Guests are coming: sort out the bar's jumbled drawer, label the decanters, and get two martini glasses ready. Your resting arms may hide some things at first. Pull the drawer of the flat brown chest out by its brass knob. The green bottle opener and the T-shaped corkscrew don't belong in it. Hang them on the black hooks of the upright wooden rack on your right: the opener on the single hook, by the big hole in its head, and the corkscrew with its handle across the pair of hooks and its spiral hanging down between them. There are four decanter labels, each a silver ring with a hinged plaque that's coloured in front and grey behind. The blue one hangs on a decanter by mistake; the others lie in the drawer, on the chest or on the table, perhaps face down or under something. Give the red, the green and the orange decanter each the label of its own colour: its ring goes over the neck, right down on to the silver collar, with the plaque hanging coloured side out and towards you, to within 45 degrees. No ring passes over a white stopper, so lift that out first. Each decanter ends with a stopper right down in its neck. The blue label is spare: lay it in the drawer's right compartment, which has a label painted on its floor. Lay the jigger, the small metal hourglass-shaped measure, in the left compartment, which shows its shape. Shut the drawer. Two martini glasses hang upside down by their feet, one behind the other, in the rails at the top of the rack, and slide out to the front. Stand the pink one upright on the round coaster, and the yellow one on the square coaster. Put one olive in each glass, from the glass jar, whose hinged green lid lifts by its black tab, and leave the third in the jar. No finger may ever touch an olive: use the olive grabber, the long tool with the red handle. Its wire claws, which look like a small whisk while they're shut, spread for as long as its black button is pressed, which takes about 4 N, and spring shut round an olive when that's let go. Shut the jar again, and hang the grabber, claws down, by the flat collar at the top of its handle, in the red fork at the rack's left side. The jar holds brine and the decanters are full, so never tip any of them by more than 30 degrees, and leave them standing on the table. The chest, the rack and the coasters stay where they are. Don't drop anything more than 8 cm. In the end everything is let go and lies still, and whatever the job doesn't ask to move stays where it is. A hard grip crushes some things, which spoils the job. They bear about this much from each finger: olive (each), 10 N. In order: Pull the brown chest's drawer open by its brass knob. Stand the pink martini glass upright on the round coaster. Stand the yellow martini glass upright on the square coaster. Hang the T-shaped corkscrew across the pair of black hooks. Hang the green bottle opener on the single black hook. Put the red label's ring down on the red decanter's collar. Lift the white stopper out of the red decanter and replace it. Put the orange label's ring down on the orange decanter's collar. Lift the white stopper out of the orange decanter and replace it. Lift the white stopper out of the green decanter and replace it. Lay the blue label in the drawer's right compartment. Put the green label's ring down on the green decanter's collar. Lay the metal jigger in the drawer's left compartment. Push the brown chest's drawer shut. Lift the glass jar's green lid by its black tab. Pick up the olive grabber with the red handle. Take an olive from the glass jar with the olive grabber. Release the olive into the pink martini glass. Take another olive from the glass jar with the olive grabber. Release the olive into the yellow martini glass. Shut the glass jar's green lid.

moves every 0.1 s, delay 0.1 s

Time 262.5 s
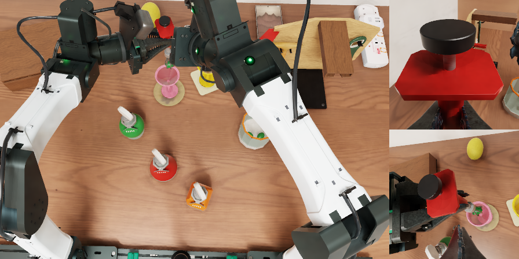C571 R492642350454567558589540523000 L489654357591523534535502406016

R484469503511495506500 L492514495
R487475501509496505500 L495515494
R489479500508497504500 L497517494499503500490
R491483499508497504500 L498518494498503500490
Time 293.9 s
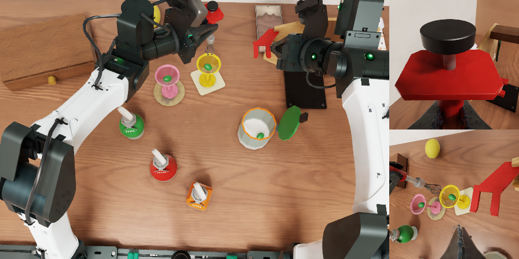C571 R541652351450566555586546523000 L513653366585520548549502413016

R534479488515497499500 L499508502
R526474493516497499500 L499507502
R523476492515498496500 L500507501
R525479489515500493500 L500507501
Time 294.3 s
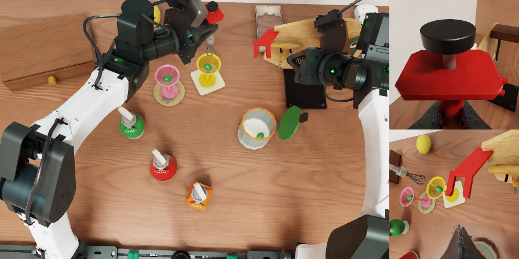C571 R550656347450566556586546522000 L513653366585521548549502413016

R532482486515502490500 L500507501
R526478492515502491500 L500506501
R526481492515503488500 L500506501
R528487489514505486500 L500506500
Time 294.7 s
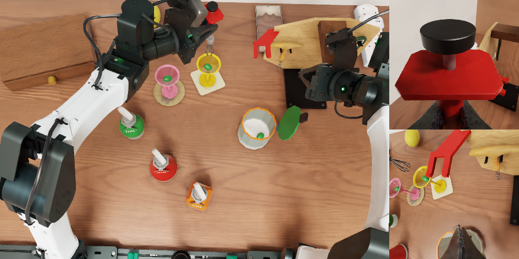C571 R557660340455568557589541521000 L513654366585521548549502413016

R534492484513508484500 L500506500
R527485492513506486500 L500506500
R524487491512507485500 L500506500
R523492487512508483500 L500505500
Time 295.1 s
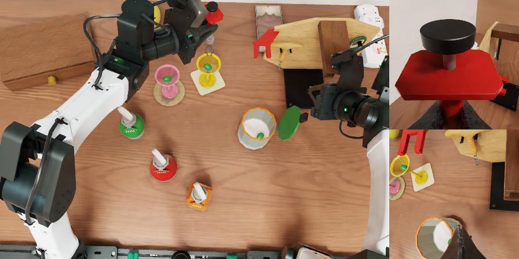C571 R564666333466572560594532515000 L513654366585521548549502413016

R524497481511509482500 L500504500
R520497479511510481500 L500502500
R514498479511511481500
R510496481511511482500
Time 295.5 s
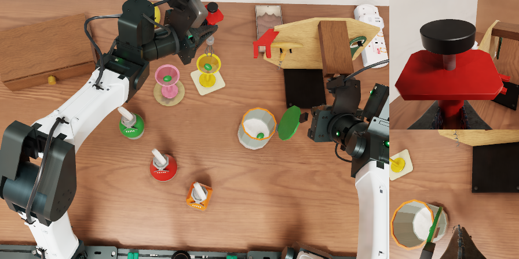C571 R567674323481576562598518508000 L513655366585521548549502413016

R495490491511509485500
R484486501510509488500
R475480511510508492500
R473476518511509496500
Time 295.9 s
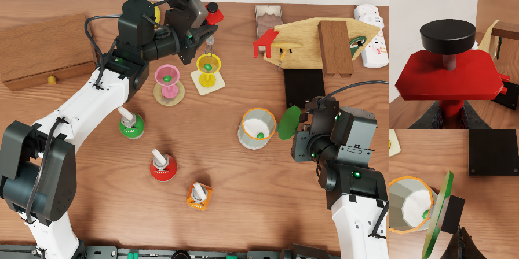C571 R560680316492578562600505506000 L513655366585522548549502413016

R484473519512509498500
R482476520511508500500
R476477522511507501500
R478476521511505502500
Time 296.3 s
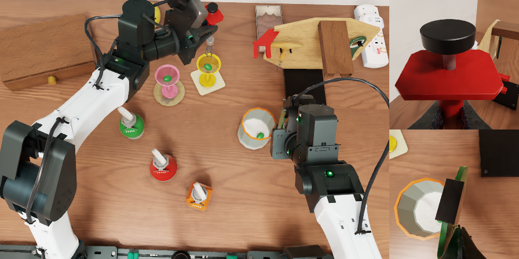C571 R551681318498578562600500504000 L513655366585522548549502413016

R477479523512506502500
R473482526513506503500
R477482523512505503500
R482489520510505504500
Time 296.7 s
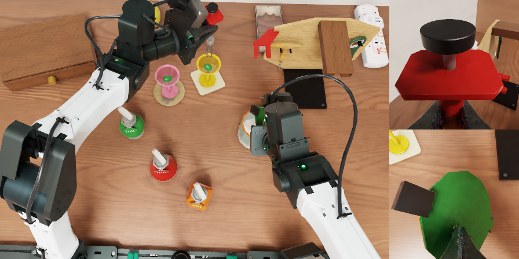C571 R542684321499578562600498504000 L513655366585522548549502413016

R483492520511505504500
R483497518510504503500
R487499515509504503500
R492495515509504504500
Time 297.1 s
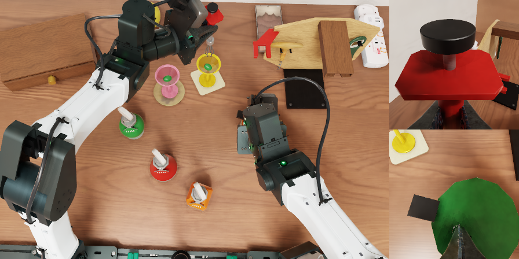C571 R536690323500577563600498502000 L513655366585522548549502413016

R493492515509503504500
R493489516509503504500
R494490513508502503500
R495493511506501503500
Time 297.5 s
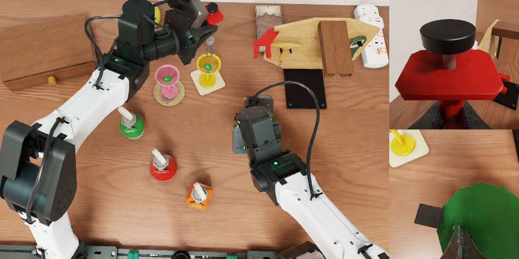C571 R535692324501575566600499500000 L513655366585522548549502413016

R496496509505501503500
R496499508505501503500
R496502507504500503500
R497504505502500502500
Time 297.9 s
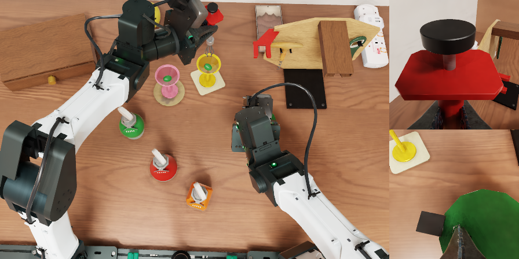C571 R535692326501573569600499499000 L513655366585522548549502413016

R497504504
R497503503
R497501503
R497501503
R497501503
R497501503
R497501503
R497501503
R497501503
R497501503
R497501503
R497501503
R497501503
R497490503 L506497496500495500490
R497478503 L512493492501490501490
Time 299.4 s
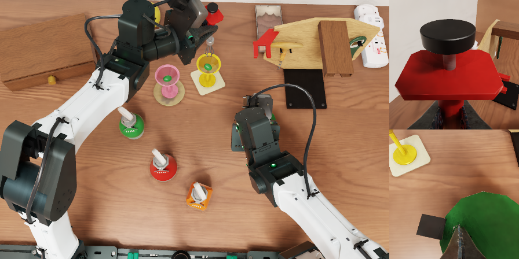C571 R535692326501572570600500499000 L513655366585522549549502413016

R503466504 L519489487502483502490
R508454507504500503500 L523478484505479501490
R518453514508499505500 L518469486507477499490
R528453521512499506500 L510464491509476497490
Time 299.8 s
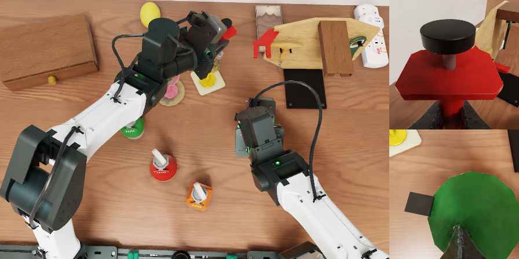C571 R538692321504579561600496498000 L521662361576529558559503420016

R531454523514498506500 L504468495508476496490
R531458520513496505500 L503475495507477495490
R532463517511494503500 L504479493506478495490
R534466516511494502500 L505480492506478495490
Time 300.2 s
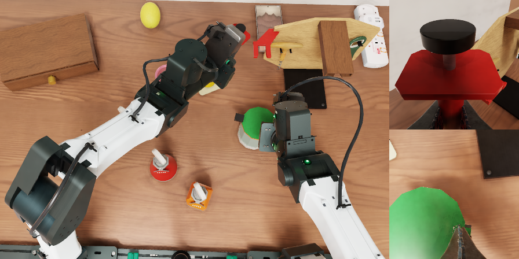C571 R552688323505578562600499494000 L526661358563526573574509433016

R520467516512493502500 L501480495505483495490
R521465516512493501500 L501486495505483494490
R527465516512494501500 L502494495505482494490
R538464517513495500500 L507501492504481495490
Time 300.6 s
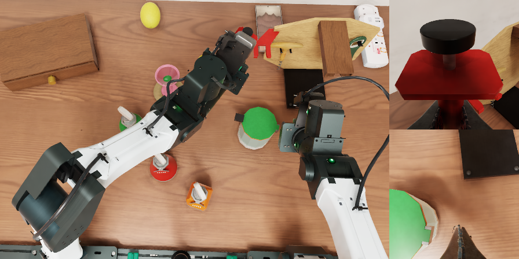C571 R562688322503579561600500494000 L529658356551520583584510446016

R525463519514494500500 L506506494501486497490
R525462521513493499500 L504511496501485497490
R531460522513493499500 L504507496503483495490
R542459523514495498500 L509509493504482494490
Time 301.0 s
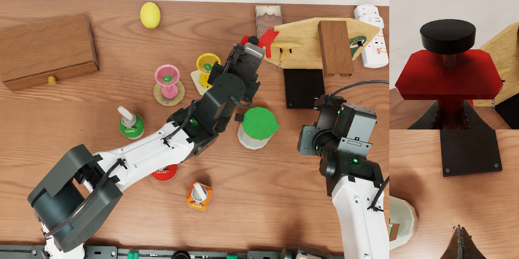C571 R572689321501580560600503494000 L532663354540518590590511458016

R529459523515494497500 L508504494503486494490
R514460522514494496500 L509505494505483493490
R505461521514494496500 L512504494507479490490
R506461521514496496500 L512501494506482491490
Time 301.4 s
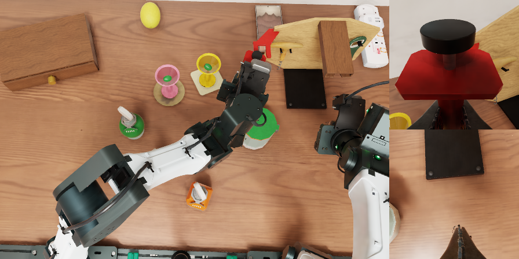C571 R579688321499579561600504496000 L535671351527516595595511471016

R507462520514497496500 L511507492505483492490
R508462520513498496500 L508503496506483490490
R507466517512499496500 L508501497507483490490
R505475512509499497500 L507500496505487492490
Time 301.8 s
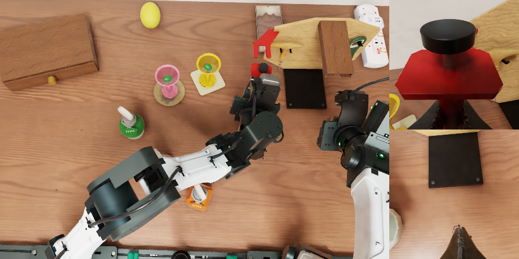C571 R580683324499576565600503499000 L539678349513511599599509486016

R503486505505500499500 L504496502504490493490
R502494502 L502490508504492492490
R501497501 L503488511504493492490
R500498501 L502488509504495492490
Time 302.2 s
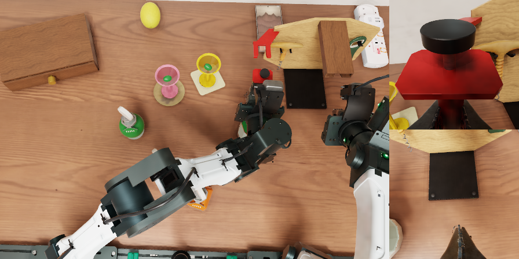C571 R581679326499572569600501499000 L540682349504509599600508495016

L502488509503497493490
L502487510503498494490
L503486512503498494490
L502487514503498495490
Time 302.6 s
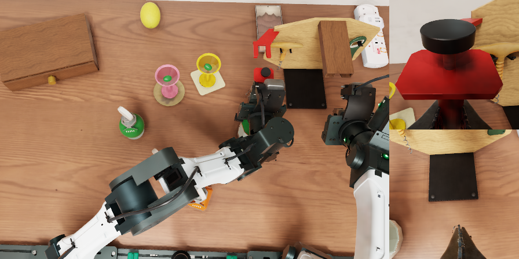C571 R581679326500572570600501499000 L541682350503508600600506497016

L501488515502499495490
L501489512502499496490
L503488509502500496490
L505488506502500496490
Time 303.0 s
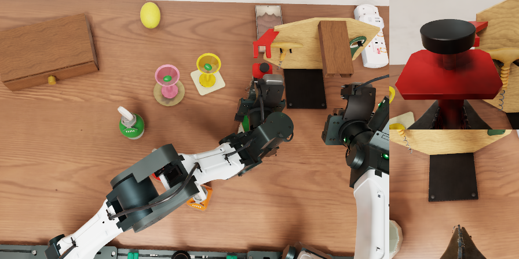C571 R581679326500572570600501499000 L540682352501508600600506498016

L505489505502501496490
L505489505502501496490
L504489505502501496490
L503491504502500496490
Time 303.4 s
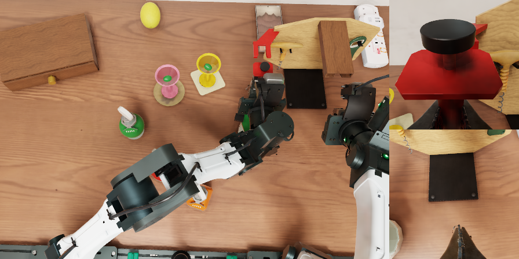C571 R581679326500572570600501499000 L541681353501507600600505498016

L502494503
L501497502
hold
hold
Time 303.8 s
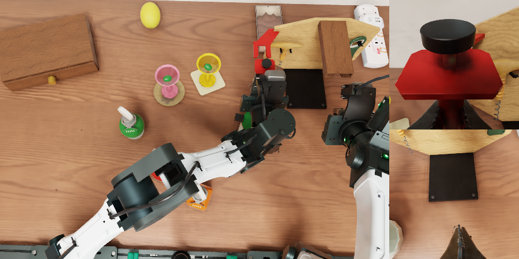C571 R581679326500572570600501499000 L542679354501506600600503498016

hold
hold
R494491491 L500499504
R486483482 L499499509
R481475475 L499500512
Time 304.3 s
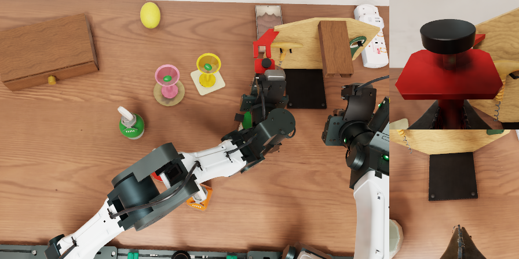C571 R581677325500572570600501499000 L542679354501506600600502499016

R478473475 L499501514
R480476476 L500502512
R481477476 L501503511
R481477475 L501502510
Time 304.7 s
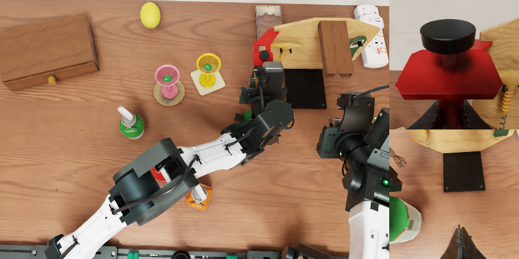C571 R573668316500571570600501499000 L541679359500505600600500500016

R481477476 L501502510
R483479479499501500540 L501502510
R486484482498501500540 L501502508
R490489485498502500540 L501502507499501503490
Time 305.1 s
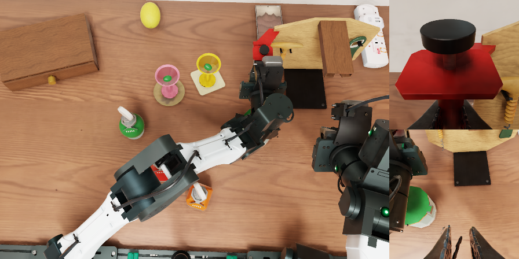C571 R567660309499570571600501500016 L541679362500505600600500500016

R492492487498502500540 L501502505499501503490
R493494489498502500532 L501502504
R494495491498501501512 L501502503
R496499494497501501500 L501503503
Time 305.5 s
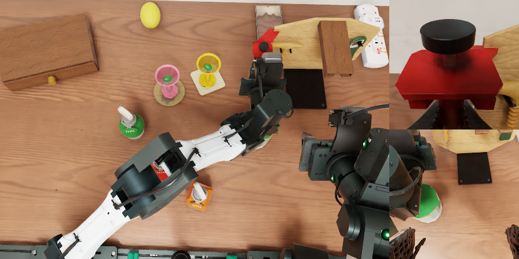C571 R563654303500569572600500499078 L541679364501505600600500499016

R498502496 L500503504497501502490
R499503498 L500504506495501502490
R499504498 L500503504493500501490
R499504498 L500504500491500500490
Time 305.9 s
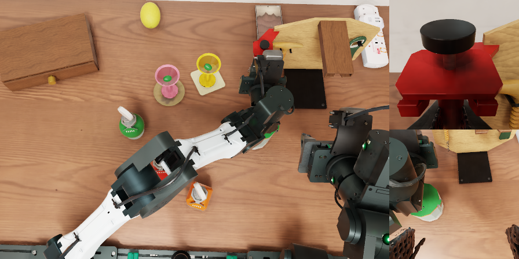C571 R562653303500570572600501499079 L542680366501509600600503499016

R499504498 L500504497490501498490
R499504499 L500504495489501499490
R499503500 L500503495492502499490
R499502500 L500503496496502499490
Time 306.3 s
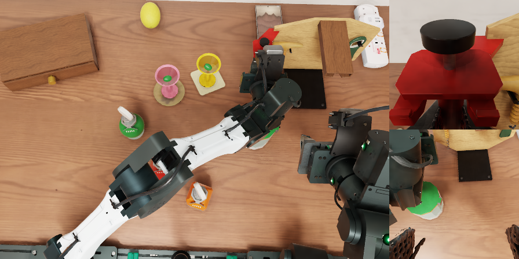C571 R562653302500570571600501499079 L542681366500518598600502500016

R500502500 L500502496497502500490
L499502496497502501490
L499502496497502501490
L500502496498502501490
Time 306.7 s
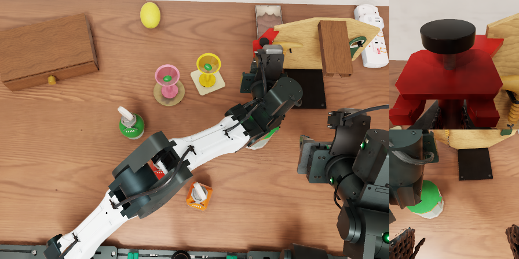C571 R562654302500571570600501499079 L542681366500520598600501500016

L500502497
L499502497
L499502497
L499502497
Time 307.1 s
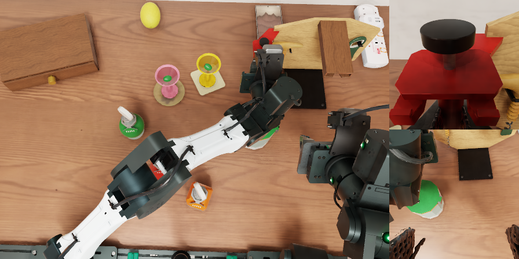C571 R562654302500571570600501499079 L542681366501521598600501498016

L499502498
L499502499
L499502499
L499502499
L499502500
L499502500
L499502500
hold
L499502500
hold
R508500497 L499502500499499500519
R516501493 L499501500500499500519
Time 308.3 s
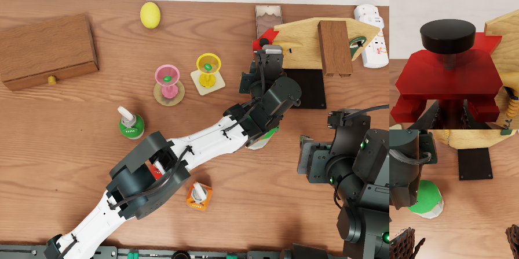C571 R563654302500571570600501498079 L542681365502521598600502497018

R525501488 L499501501500499500515
R526499486501495499500 L501495502
R513497492502492499500 L501494502
R499495500503490499500 L501494502
